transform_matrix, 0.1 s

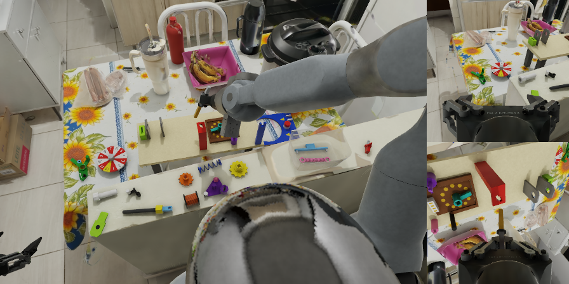R 575 -61 322, 66 23 -72, 10 92 38, 10. L 293 468 295, 73 -30 -61, -37 -93 2, 102. Camera 4 48 1019, 51 -13 -85, -25 -97 0
right matrix: -0.745 0.104 0.659 0.575 0.328 0.918 0.225 -0.061 -0.582 0.384 -0.717 0.322; gripper: 0.010
left matrix: 0.572 -0.367 0.733 0.293 -0.210 -0.930 -0.302 0.468 0.793 0.019 -0.609 0.295; gripper: 0.102

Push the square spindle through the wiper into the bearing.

right matrix: -0.738 -0.020 0.675 0.575 0.132 0.976 0.172 -0.096 -0.662 0.216 -0.717 0.310; gripper: 0.000
